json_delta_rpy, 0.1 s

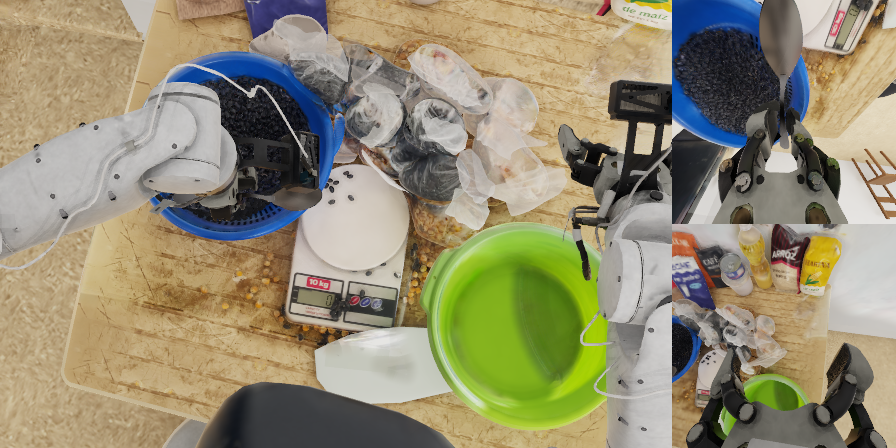R 552 -238 304, 79 13 -60, 16 -99 0, 120. L 404 183 154, 3 -12 -99, -97 -26 1, 8. Camera 185 -7 1277, 19 5 -98, 25 -97 0

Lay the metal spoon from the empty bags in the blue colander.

{"left": {"position": {"x": 14.6, "y": 13.4, "z": -13.6}, "rotation": {"roll": 1.4, "pitch": 0.8, "yaw": -0.5}, "grip": 0.00}}
